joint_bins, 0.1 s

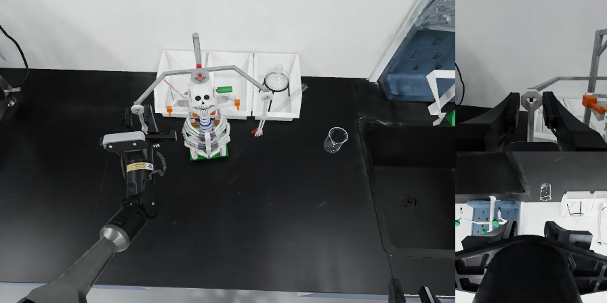R joints -12 34 -41 1 43 -2, 209 -331 268, 85 -15 -50, 15 99 -3, 33. L joints -20 114 -77 -40 -48 33, 559 206 286, 97 16 17, 16 -99 -1, 27. Camera 170 -13 839, 47 2 -88, 4 -100 0

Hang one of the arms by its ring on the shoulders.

128 128 128 128 128 128 88 128 127 127 127 130 130 0
